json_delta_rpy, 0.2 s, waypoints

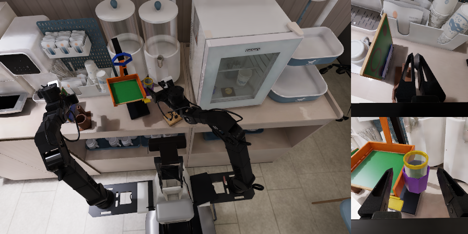R 426 39 237, 81 59 -9, 56 -80 -23, 65. L 444 457 197, 84 16 -52, 22 -97 5, 5. Camera -162 -17 917, 51 -4 -86, -10 -100 -2

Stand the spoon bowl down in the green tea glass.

{"right": {"position": {"x": -10.8, "y": -2.9, "z": 0.8}, "rotation": {"roll": 2.7, "pitch": 2.1, "yaw": -1.0}, "grip": 0.63}, "left": {"position": {"x": -17.5, "y": -25.5, "z": 8.1}, "rotation": {"roll": -2.1, "pitch": -1.2, "yaw": 0.9}, "grip": 0.00}}
